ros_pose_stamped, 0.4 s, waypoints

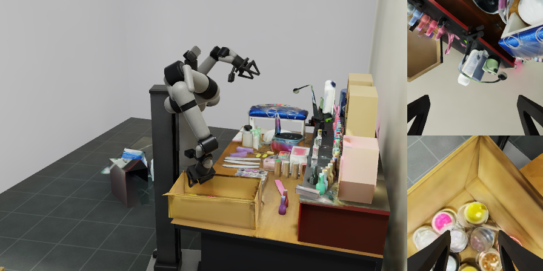R 93 -355 84, -34 36 -87, 74 67 -1, 49. L 322 253 409, 79 2 -61, -33 85 -41, 89. Base. Camera 301 -1976 890, -10 93 -34, 99 11 0
right_pose: {position: {x: 0.0927, y: -0.3549, z: 0.0839}, orientation: {x: -0.393, y: -0.884, z: -0.099, w: 0.235}}
right_gripper: {position: 0.0491}
left_pose: {position: {x: 0.3216, y: 0.2530, z: 0.4087}, orientation: {x: -0.251, y: 0.861, z: -0.113, w: 0.428}}
left_gripper: {position: 0.0895}
base: {forward: 0.0000, left: 0.0000, turn_left: 0.000}

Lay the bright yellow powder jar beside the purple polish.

right_pose: {position: {x: 0.0821, y: -0.3340, z: 0.0355}, orientation: {x: -0.378, y: -0.889, z: -0.102, w: 0.237}}
right_gripper: {position: 0.0500}
left_gripper: {position: 0.0893}
